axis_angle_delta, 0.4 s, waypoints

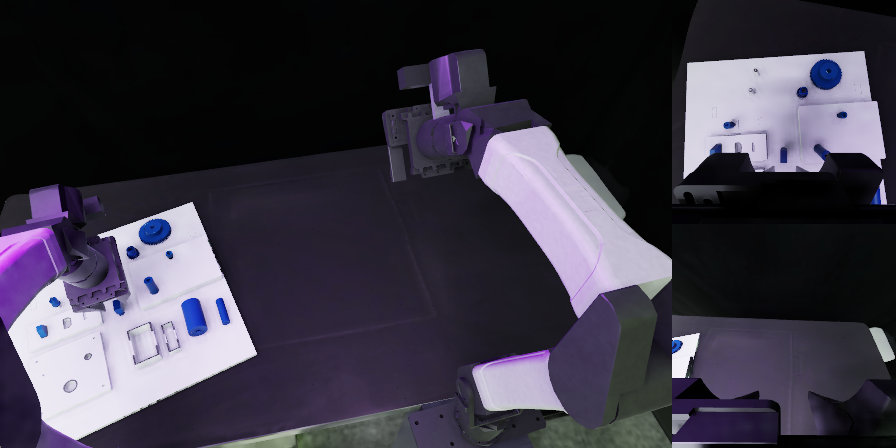R 336 -249 222, 74 1 -67, 0 -100 -1, 73. L 316 275 58, 41 8 -91, 16 -99 -1, 32. Camera -131 8 719, 61 -16 -78, -25 -97 0

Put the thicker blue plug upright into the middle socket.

right position: 0.0 0.0 0.0; rotation: 0.07 0.99 -0.08 0.1; gripper: 7.3
left position: 1.3 0.5 -2.3; rotation: 0.06 -0.38 0.92 0.4; gripper: 3.2
